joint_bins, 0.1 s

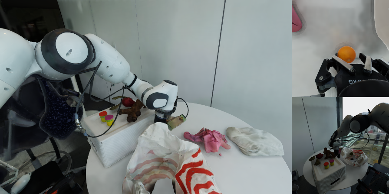R joints 19 56 -20 -86 32 125 -109, 644 55 37, -19 13 -97, -98 -5 18, 88. Camera 194 -377 605, 61 67 -43, 71 -70 -8

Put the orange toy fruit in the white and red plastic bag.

128 128 128 128 128 128 128 254
